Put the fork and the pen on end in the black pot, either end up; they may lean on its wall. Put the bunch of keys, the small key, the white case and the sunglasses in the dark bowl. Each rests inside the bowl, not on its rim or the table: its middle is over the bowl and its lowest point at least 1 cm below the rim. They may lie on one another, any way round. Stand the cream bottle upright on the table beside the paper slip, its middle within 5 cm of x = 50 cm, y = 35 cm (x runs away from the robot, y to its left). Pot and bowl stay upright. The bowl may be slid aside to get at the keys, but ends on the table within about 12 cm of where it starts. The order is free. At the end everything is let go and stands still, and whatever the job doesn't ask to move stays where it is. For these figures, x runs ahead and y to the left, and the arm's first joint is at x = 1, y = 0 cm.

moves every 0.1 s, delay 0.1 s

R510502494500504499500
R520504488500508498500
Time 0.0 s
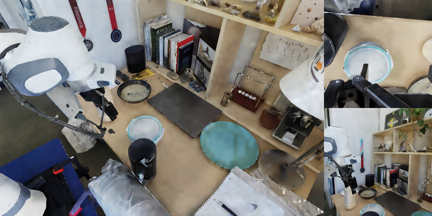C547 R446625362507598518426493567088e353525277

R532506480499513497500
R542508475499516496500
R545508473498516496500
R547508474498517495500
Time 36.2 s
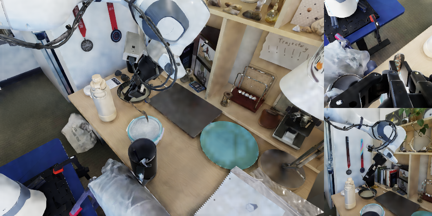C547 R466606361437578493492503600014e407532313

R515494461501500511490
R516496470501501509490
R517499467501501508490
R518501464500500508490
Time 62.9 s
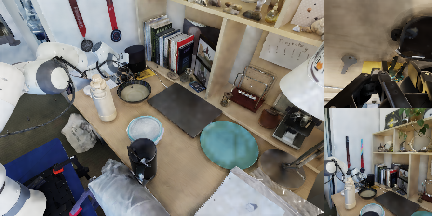C547 R449686504543582539433500574032e391594375

R502504498500501500473
R502504498500501500476
R502504498500501500476
R502504498499501500476
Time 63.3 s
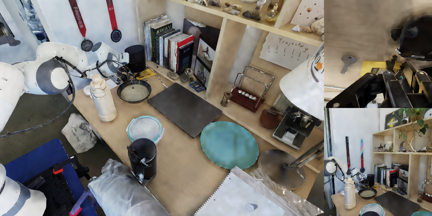C547 R449686504542582539433500574025e391593375

R502504498
R502504498
R502504498
R502504498
R502504498
R502504498
R502501497
R502499497
R501497495
R501494493
R500492490
R499490487
R498488485
R497486485
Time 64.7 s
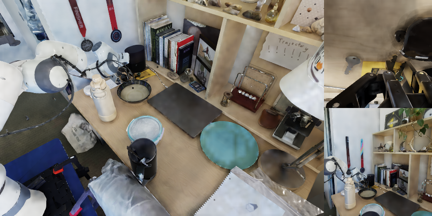C547 R450686502542583537434500575024e391591374

R496484486
R496484488
R496486491
R497488494
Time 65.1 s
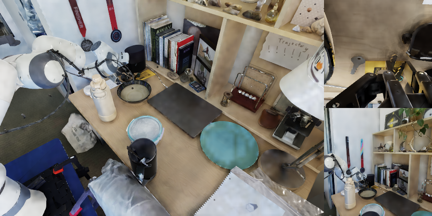C547 R449685499542583537433501575024e390586374

R498490497
R499491499502500498490
R500491500503500498490
R500491500503500498490
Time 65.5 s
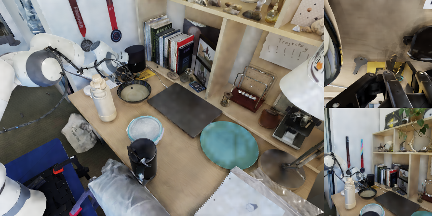C547 R449684498541583536433501574024e390584373

R500491501503501498490
R500491501502501498490
R499490501502501498490
R500490501502501499490
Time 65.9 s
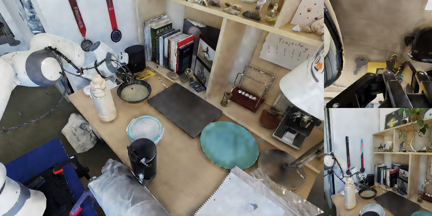C547 R449684497542583537433501574024e390584373

R500490501502501499490
R500491501502501499490
R500491501502501499490
R500491501
R500491501502501499490
R500491501502501499490
R500492501
R500495500
R500498500
hold
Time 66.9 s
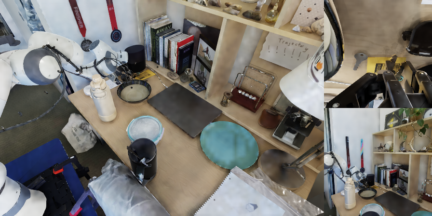C547 R449682498542583537433500574024e389582373

hold
hold
R500491493500504498490
R499483486499507498490
R498471472497513497490
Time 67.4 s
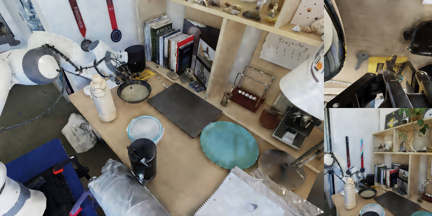C547 R449681497543582537435500576024e388581373

R497462459495518497490
R496464449493521497490
R495468445492521498490
R494478451493518499490
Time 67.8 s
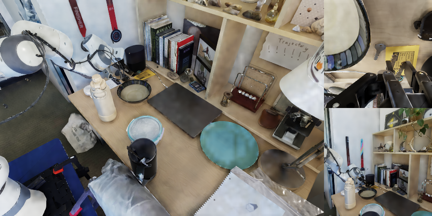C547 R450671488552581528448505585024e381572371

R497490450493517498490
R499499448493518498490
R499503456494516498490
R501509458494516498490
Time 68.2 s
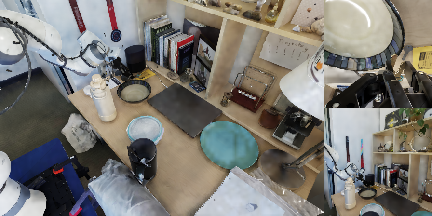C547 R451668474558581513465510593024e375564368

R502512460494517497490
R502511467495515497490
R502515474495513497490
R502517481496511498490
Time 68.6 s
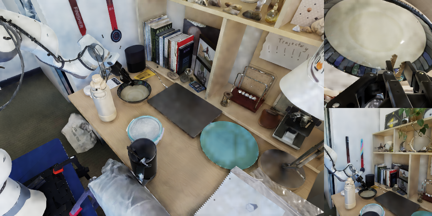C547 R453671462561580500481515597024e372562367

R503519486496509498490
R503520490497507498490
R502517495497505498490
R500516500498504499490
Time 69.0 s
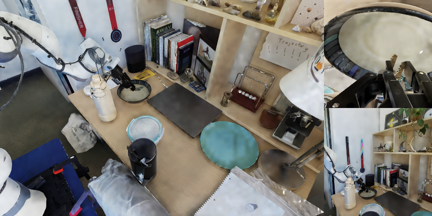C547 R455675455561579492490518598024e372564368

R498515504498502499490
R498514506
R498515507
R498515508
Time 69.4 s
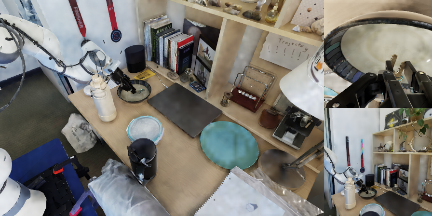C547 R456678453562578490492519598024e372565369

R498515509
R498513510
R498510512
R498508513
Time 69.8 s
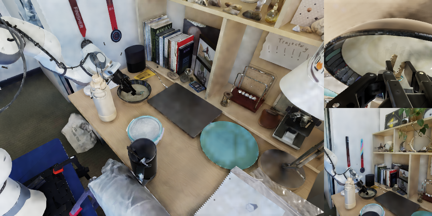C547 R456681452562578489493520598024e372566369

R498507513500500500514
R498507513500500500513
R499507513500500500513
R499506513500500500505
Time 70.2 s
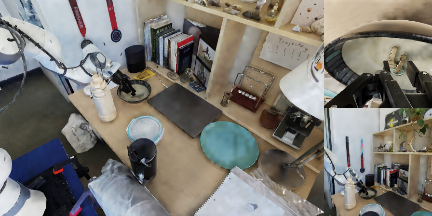C547 R456681452562578489493520598035e371567369

R499507513
R499507513
R499507513
R499507513
R499507513
R499506513
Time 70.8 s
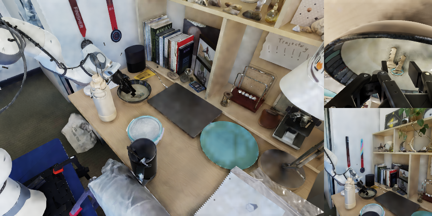C547 R456681452562578489493519598037e371567370

R499503511
R499499508
R499499506
R498499506
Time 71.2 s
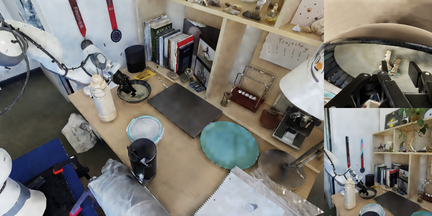C547 R456683454562577489494519598037e371569371

R498499505
R498499505
R498499505
R498499505
R498499505
R498499505
R498500504
R498500503
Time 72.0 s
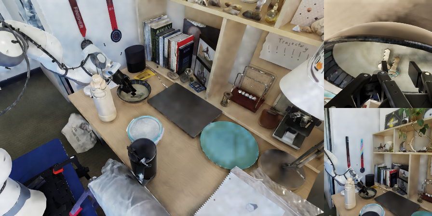C547 R455682455562577489494519598037e371570371

R499501502
hold
hold
hold
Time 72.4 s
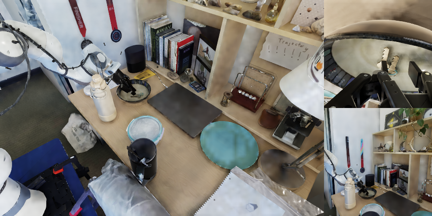C547 R455682456562577489493519598037e371570371

hold
hold
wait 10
R495488501500498500500
R491476503499497501500
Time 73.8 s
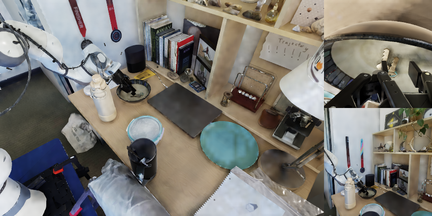C547 R455683456562578489493520598037e372569371

R485465509498489503500
R481456513497483505500
R479455513497478506500
R479458511496475507500
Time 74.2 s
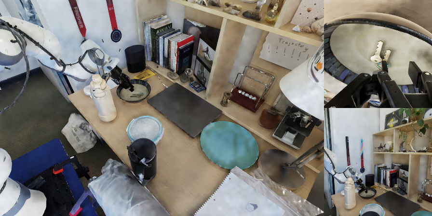C547 R451677460560580493481522596037e372567369

R479466507496474507500
R478473505496473507500
R476481504496473507540
R473486503496473507540
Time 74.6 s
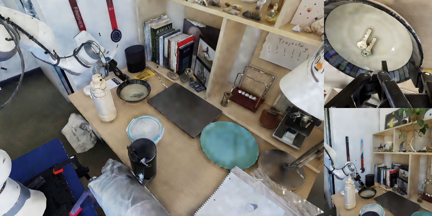C547 R444669466554584504456524586039e373559365

R470493502496473507540
R468498502496472506539
R465505502496472506531
R463510501496472506522
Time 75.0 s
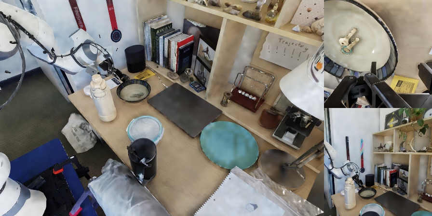C547 R434670470545589513432524570070e376556363

R462511499497473506514
R461511497497473507505
R461508494496473507500
R460505492496473507500
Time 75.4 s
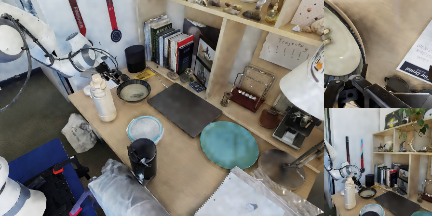C547 R422676473533592520414521547088e379555362

R459501490496474507500
R458498488497474507500
R457496486497474507500
R457495483496474507500
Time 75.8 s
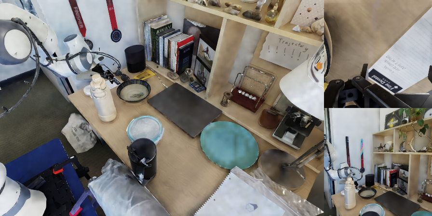C547 R408679473520595523403515520088e384555361

R458493481496474507500
R461492480496476506500
R472493480497482504500
R478493478496485503500
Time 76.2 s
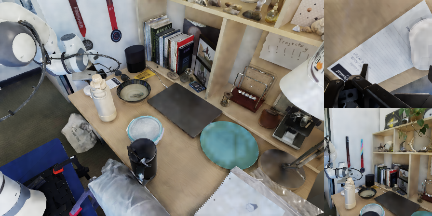C547 R395678472506597523400508494088e387553359

R482493478496487502500
R483493478496488502500
R486494478496490501500
R490495479496492501500
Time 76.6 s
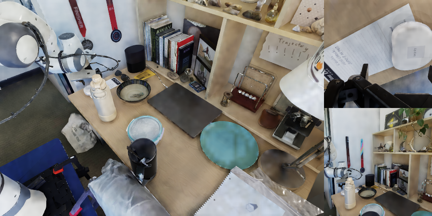C547 R387677470498598522403503478088e390552357

R492495480496494500500
R494495480496495500500
R494495481497495500500
R495495481497495500500
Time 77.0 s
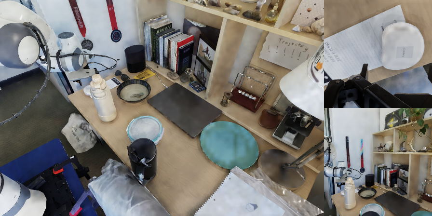C547 R384677469495598520404501472088e390552357

R496496481497496500500
R499496481497497499500
R502497482497499498500
R503497482497500498500
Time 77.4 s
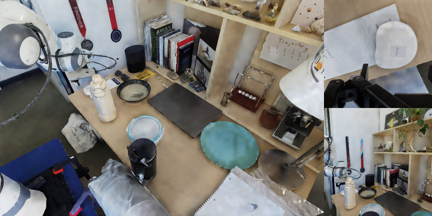C547 R382677469493598520406500467088e391551356

R504497483497500498500
R504497483497500498500
R504497483498501498500
R504497484498501498500
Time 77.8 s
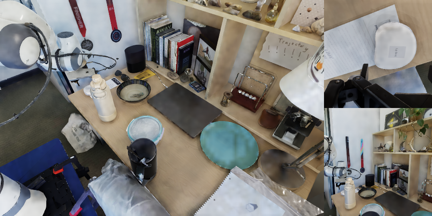C547 R381677468493598519406500467088e391551356

R504497484
R504497484
R504497484
R504497484
R505497486
R505497489
R504498494
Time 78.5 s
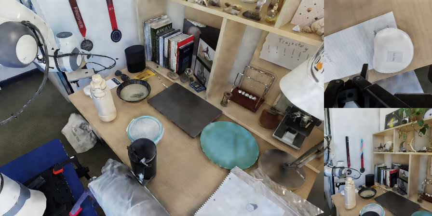C547 R382676466494598518406500466088e391550355

R503499497
R502501498
R502501499
R502501499
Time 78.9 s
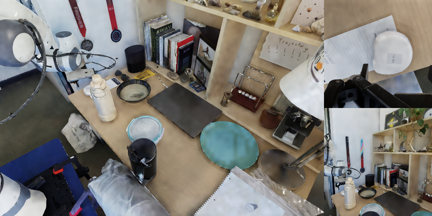C547 R382675464494598518406501466088e390549354

R502501500
R502501500
R502501500
R502501500
R502501500
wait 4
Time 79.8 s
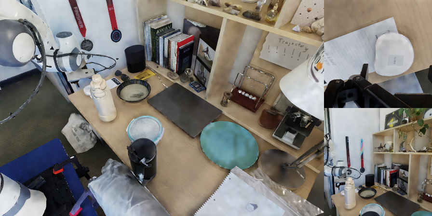C547 R383676464494598518406501467088e390549354

hold
R499509500499501500500
R499518500498502501500
R499527501
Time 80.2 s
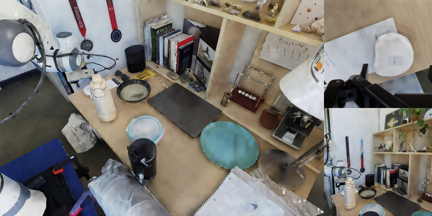C547 R383676464495598517405501468088e390549355

R498533504
R498533507
R498531512
R499522515502501501460
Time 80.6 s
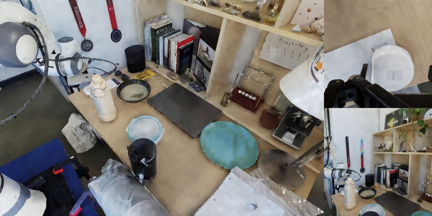C547 R383683461495599514405499469088e390551356

R500515516503501500460
R500510516503500500460
R500507515503500500460
R500506514503500500460
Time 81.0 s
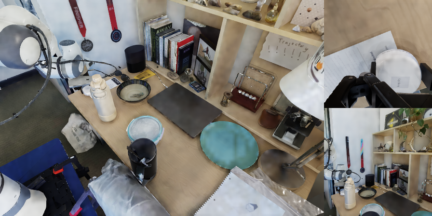C547 R382686462494599514405499470064e390553358

R500507513503500500460
R500507513503499500460
R500507513503499500460
R500507513
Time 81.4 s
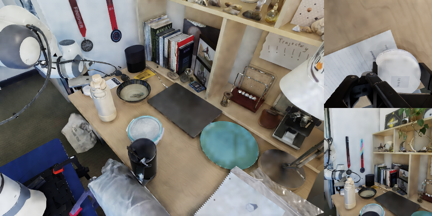C547 R382686462495599514405499470062e390553358

R500507513
R500507513
R500507513
R501498511
R501489509
R501474506
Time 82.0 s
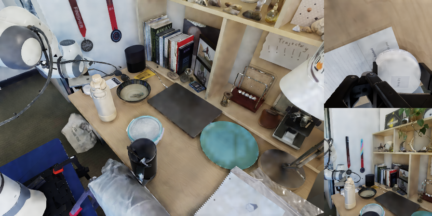C547 R382686464494599516404499470062e390554358

R500461503
R499456498
R500456493
R500467489497500501490
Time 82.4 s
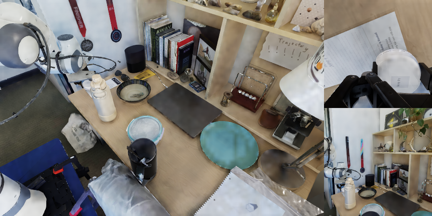C547 R382678468495598519405501470062e389552357

R500479488497500502490
R499488487497500502490
R499493487497499502490
R498494487497499502490
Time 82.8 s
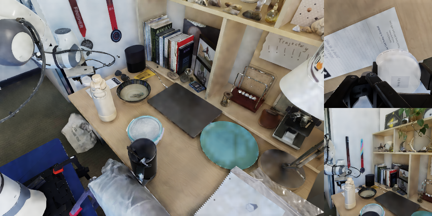C547 R383673469496598519404502470062e389549355

R498494487497499502490
R498494487497499502490
R498494487497499502490
R498494487497499502490
R499494488497499501490
R500494490
R500496493
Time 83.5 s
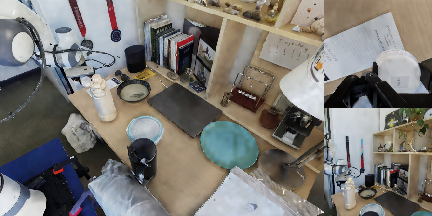C547 R382672467494598517404500471062e389549354

R499498496
R499499497
R499499497
R500499497
R500499497
R500499498
R500499498
R500499498
R500499498
R500499498
R500499498
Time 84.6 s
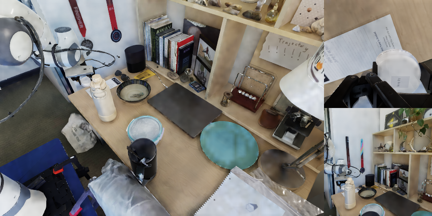C547 R382672466494599516405499470062e389548354

R500499498
hold
hold
hold
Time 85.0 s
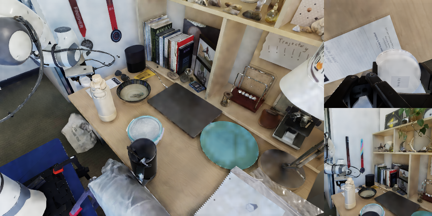C547 R382672465494599516405499470062e389548353

hold
R511499503500498501490
R521498505500497501490
R535496508500495501490
R544495512500494501490
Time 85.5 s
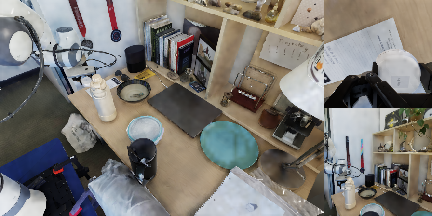C547 R385671465494599515405499468062e391547353

R543496515500494501490
R543498517500493502490
R542501519500492502490
R542503520500492503490
